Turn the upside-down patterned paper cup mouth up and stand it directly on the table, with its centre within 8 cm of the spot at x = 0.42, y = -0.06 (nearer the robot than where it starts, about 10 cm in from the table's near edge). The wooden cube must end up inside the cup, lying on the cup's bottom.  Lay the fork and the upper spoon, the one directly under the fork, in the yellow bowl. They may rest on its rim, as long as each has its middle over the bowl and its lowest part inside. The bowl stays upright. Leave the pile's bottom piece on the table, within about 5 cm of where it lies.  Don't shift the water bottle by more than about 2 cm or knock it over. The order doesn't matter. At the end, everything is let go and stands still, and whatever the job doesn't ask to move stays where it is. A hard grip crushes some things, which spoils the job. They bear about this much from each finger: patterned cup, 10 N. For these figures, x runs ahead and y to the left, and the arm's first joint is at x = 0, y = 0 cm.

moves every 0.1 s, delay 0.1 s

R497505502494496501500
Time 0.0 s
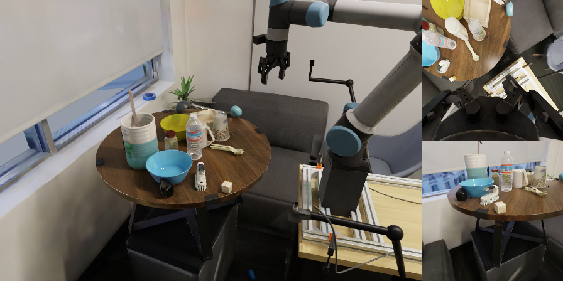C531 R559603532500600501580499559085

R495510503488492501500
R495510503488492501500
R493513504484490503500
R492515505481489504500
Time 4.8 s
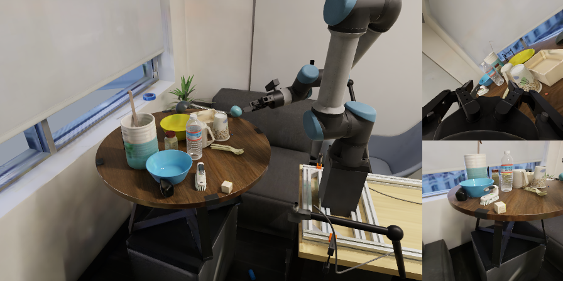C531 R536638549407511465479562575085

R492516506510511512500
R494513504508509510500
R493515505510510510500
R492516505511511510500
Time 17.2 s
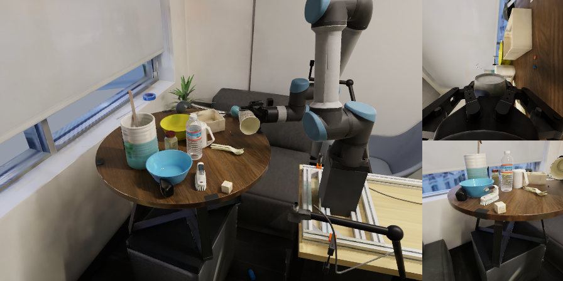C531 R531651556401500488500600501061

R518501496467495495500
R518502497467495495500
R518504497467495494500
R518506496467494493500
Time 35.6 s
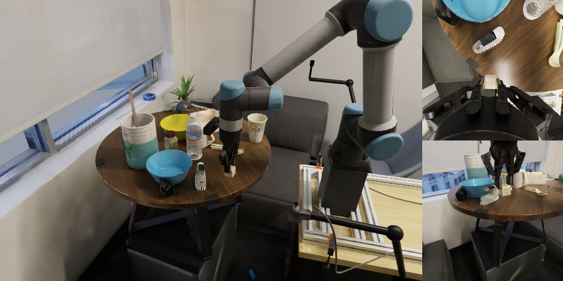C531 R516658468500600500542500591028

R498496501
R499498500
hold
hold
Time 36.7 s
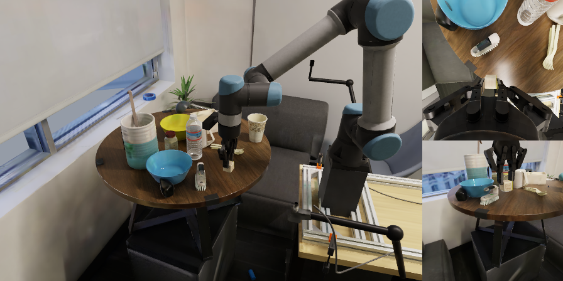C531 R515655474499600500542501591028

R516478605
R528476619
R542475628
R538481603
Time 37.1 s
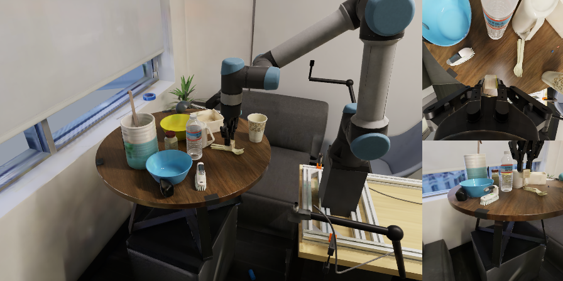C531 R519648506499600500542501591028

R552480611
R563481610
R553486585
R561486583
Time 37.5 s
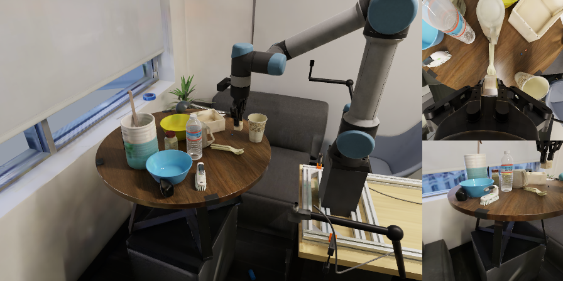C531 R531643533499600500542500591028

R563488574
R562490565
R552493550
R537496532
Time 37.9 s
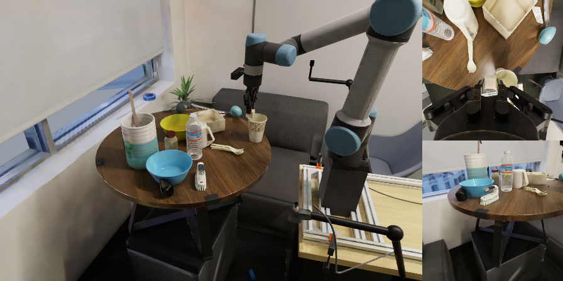C531 R545639550499600500542500591028

R523499518
R513501508
R507502503
R504503500
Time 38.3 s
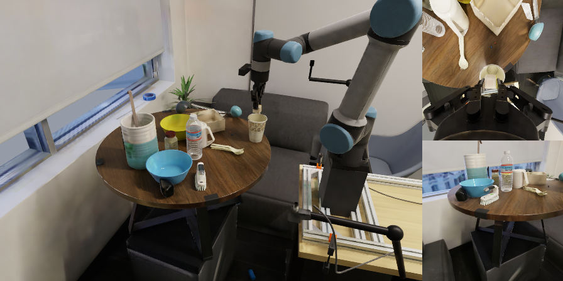C531 R550638555499600500542500591028

R503503499
R502502499
R502502499
hold
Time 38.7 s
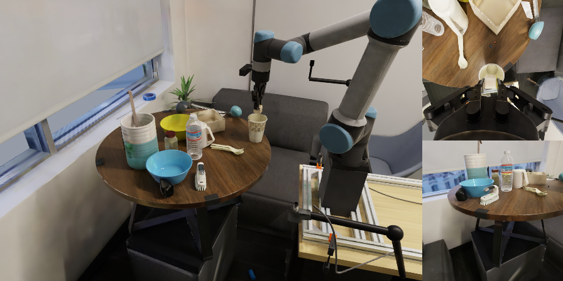C531 R550639555500600500542500591028

hold
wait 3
R499505501
R499511501
R499516501
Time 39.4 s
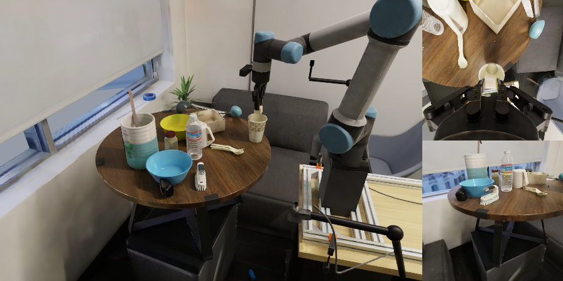C531 R551639555500600499542501591028

R499520501
R499523501
R499524501
R500524501
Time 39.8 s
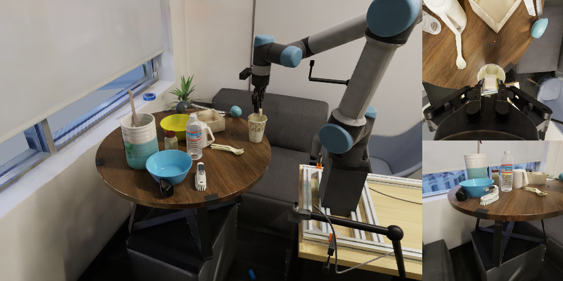C531 R550644555500600500542500591028

R500525500
R500525500
R500525500
R500524500
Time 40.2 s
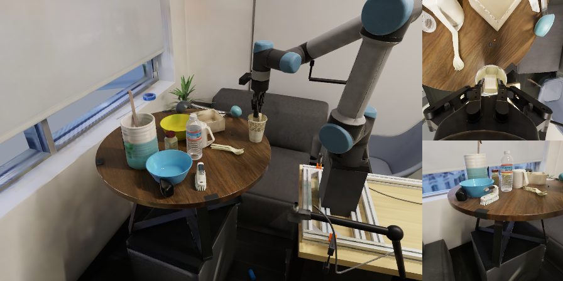C531 R550650555500600500542500591028

R500522500
R500519500
R500515500
R500511500500501499514
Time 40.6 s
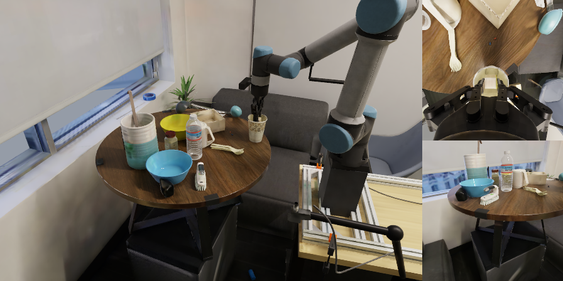C531 R551654555500600500542500591028

R499507501500501499505
R499504501500501499505
R499503500500500500505
hold
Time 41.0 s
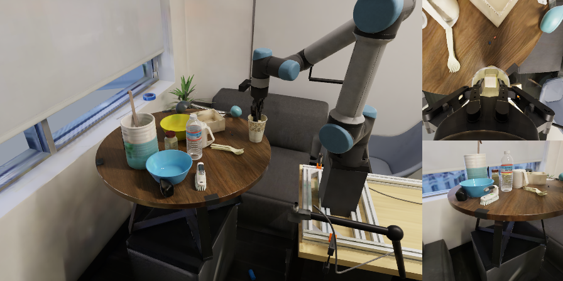C531 R551656555500600500543500590034

hold
hold
hold
hold
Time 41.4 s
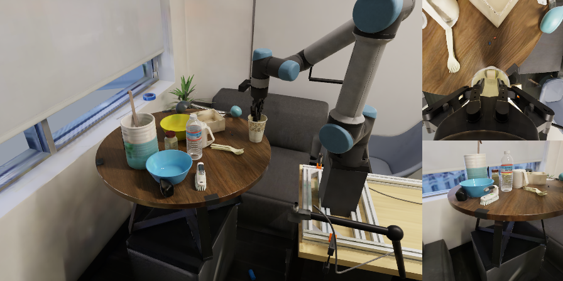C531 R550656555500600500543500590033

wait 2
R501494500
R501488500
R501483500
R500478501
R499475502
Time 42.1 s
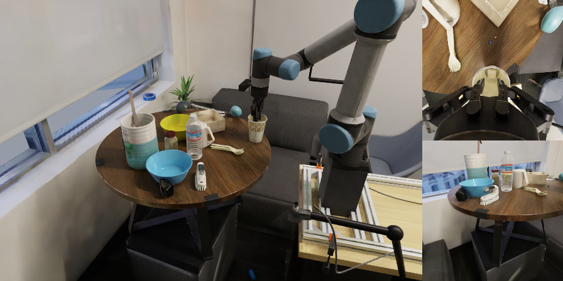C531 R551655555500600499542501591033

R499473502
R499476502
R499475502
R499474502
